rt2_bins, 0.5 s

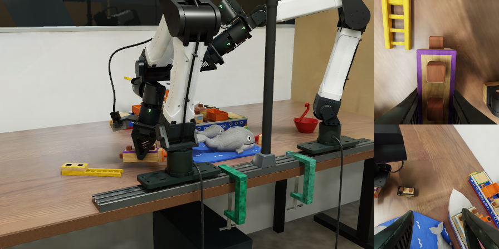R 250 79 267, 48 65 -59, 87 -37 31, 54. L 171 279 44, 7 21 -98, 86 -51 -4, 31. Camera -784 651 379, 86 -46 -24, -47 -88 0

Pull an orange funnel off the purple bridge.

0 134 137 121 128 128 128 112 162 98 168 83 126 129 204
